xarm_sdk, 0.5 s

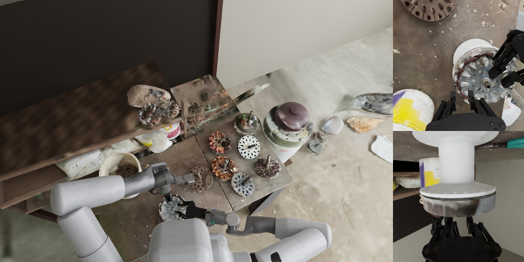R 259 44 146, 33 91 -24, -94 34 0, 26. L 317 92 160, 0 0 -100, -95 -31 0, 22. Camera 19 -29 1276, 50 -3 -87, -9 -100 -1
right.set_servo_cartesian([258.7, 44.1, 145.8, 179.8, 76.3, -110.0])
right.set_gripper_position(301)
left.set_servo_cartesian([316.8, 92.5, 160.2, 180.0, -0.1, -71.6])
left.set_gripper_position(262)

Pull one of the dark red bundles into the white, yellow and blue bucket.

right.set_servo_cartesian([267.6, 66.9, 141.7, 179.9, 76.4, -109.9])
right.set_gripper_position(289)
left.set_servo_cartesian([320.0, 93.9, 139.2, 180.1, -0.2, -69.3])
left.set_gripper_position(244)
